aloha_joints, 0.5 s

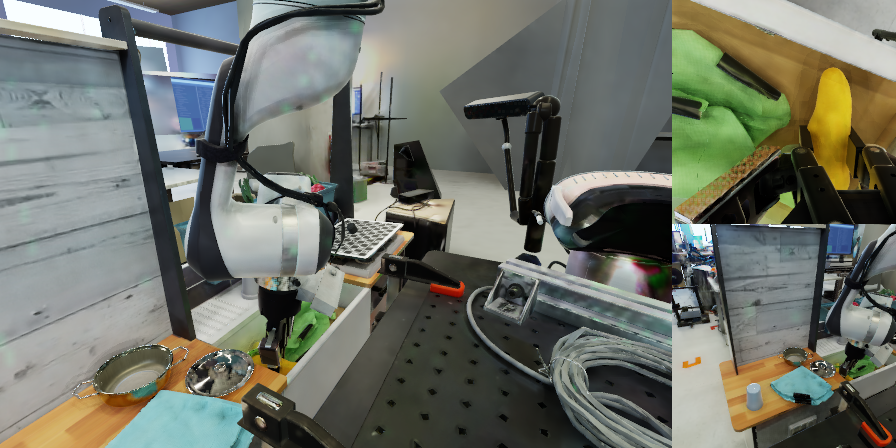R joints -5 70 -2 -98 41 169 -70, 553 -103 -54, 6 8 -100, -40 91 5, 24. Camera 220 266 373, 47 -83 -31, -87 -50 0
[-0.087, 1.218, -0.043, -1.717, 0.713, 2.952, -1.213, 0.28]

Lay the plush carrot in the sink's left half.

[-0.088, 1.246, -0.043, -1.686, 0.706, 2.954, -1.207, 0.52]
